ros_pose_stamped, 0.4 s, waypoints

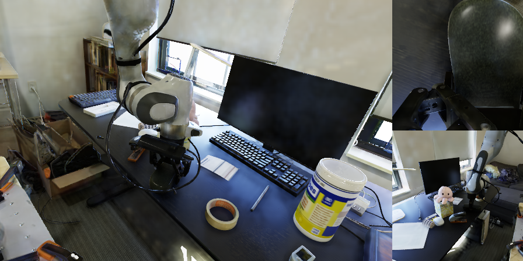R 478 -58 7, -1 0 -100, -32 95 0, 70. Camera 56 -452 466, 73 54 -42, 64 -75 16
pose: {position: {x: 0.4778, y: -0.0584, z: 0.0070}, orientation: {x: 0.162, y: -0.987, z: 0.000, w: 0.006}}
gripper: {position: 0.0697}

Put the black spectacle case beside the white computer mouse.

pose: {position: {x: 0.4721, y: -0.0203, z: 0.1015}, orientation: {x: 0.162, y: -0.987, z: 0.001, w: 0.004}}
gripper: {position: 0.0299}
